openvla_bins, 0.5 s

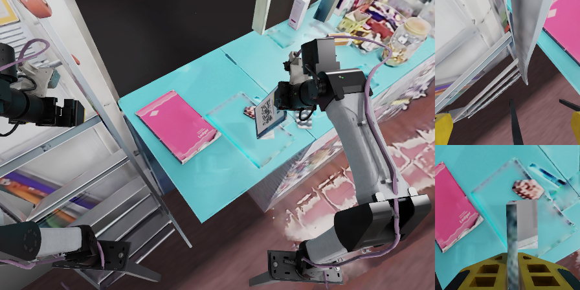R 174 -123 714, -24 -5 97, 97 2 24, 6. L -391 -72 641, 1 5 100, 100 3 -1, 94. Camera 827, 2 -50 -86

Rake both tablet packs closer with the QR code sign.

94 151 135 111 131 76 0 128 128 128 128 128 128 255
